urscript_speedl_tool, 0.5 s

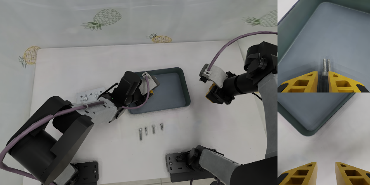R 285 557 186, -22 97 14, 57 1 82, 21. L 72 674 232, 65 64 42, 55 0 -84, 11. Camera 702, 4 95 31, 100 -4 0

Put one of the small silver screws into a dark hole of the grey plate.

speedl(in_tool([0.000, 0.000, 0.000, 0.00, 0.00, 0.00]), a=5) # right
rq_move(199) # right
speedl(in_tool([-0.003, -0.005, 0.000, 0.00, 0.01, -0.01]), a=5) # left
rq_move(225) # left
